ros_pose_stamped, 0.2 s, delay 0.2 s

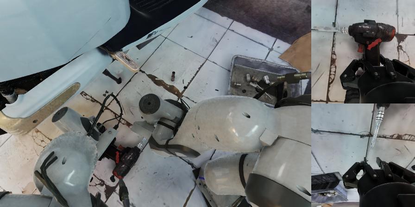R 323 -143 88, 13 -14 -98, 76 65 1, 45. L 270 117 37, -33 -25 -91, -61 79 1, 57. Camera 52 -30 963, 38 -14 -92, -35 -94 0
right_pose: {position: {x: 0.3233, y: -0.1432, z: 0.0879}, orientation: {x: 0.418, y: 0.903, z: -0.037, w: 0.090}}
right_gripper: {position: 0.0452}
left_pose: {position: {x: 0.2695, y: 0.1173, z: 0.0371}, orientation: {x: 0.316, y: -0.925, z: 0.064, w: 0.202}}
left_gripper: {position: 0.0566}

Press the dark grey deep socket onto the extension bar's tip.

right_pose: {position: {x: 0.3580, y: -0.1808, z: 0.0879}, orientation: {x: 0.375, y: 0.914, z: -0.051, w: 0.147}}
right_gripper: {position: 0.0445}
left_pose: {position: {x: 0.2660, y: 0.1145, z: 0.0370}, orientation: {x: 0.314, y: -0.924, z: 0.065, w: 0.208}}
left_gripper: {position: 0.0160}
